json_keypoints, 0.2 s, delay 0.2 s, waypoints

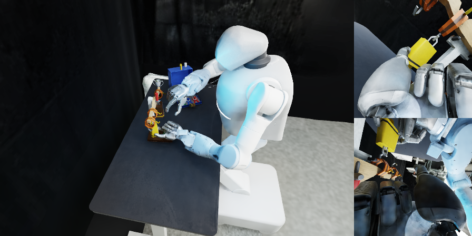R 420 93 249, 39 59 -70, -66 -36 -66, 55, tips -60 -60 201, -57 -124 201, -27 -76 98, -7 -80 92, 11 -87 83. L 509 119 129, 80 33 50, 38 -92 0, 58, tips -55 63 200, -55 134 200, -22 76 100, -3 78 94, 16 85 83. Camera 309 932 973, 7 -74 -67, -100 -10 0
{"right": {"points": [373.4, 21.2, 333.5, 444.7, 105.9, 274.0, 395.3, 79.2, 224.1], "thumb": [-60.1, -59.9, 200.5], "index": [-56.7, -124.5, 201.2], "middle": [-27.4, -75.8, 98.3], "ring": [-7.0, -79.7, 92.4], "little": [10.6, -87.4, 83.4]}, "left": {"points": [412.5, 78.9, 69.5, 523.7, 82.4, 129.2, 493.6, 154.9, 129.4], "thumb": [-54.8, 63.4, 199.7], "index": [-55.3, 134.2, 200.1], "middle": [-22.1, 76.0, 99.8], "ring": [-2.7, 77.8, 94.5], "little": [15.8, 84.7, 83.5]}}

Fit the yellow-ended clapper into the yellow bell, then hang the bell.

{"right": {"points": [373.4, 21.3, 333.3, 445.4, 106.5, 274.5, 394.6, 78.8, 223.1], "thumb": [-60.1, -60.1, 200.5], "index": [-56.5, -124.2, 201.2]}, "left": {"points": [412.4, 78.9, 69.5, 525.3, 78.1, 129.1, 491.9, 158.9, 129.3], "thumb": [-54.9, 63.3, 199.7], "little": [15.7, 84.8, 83.4]}}
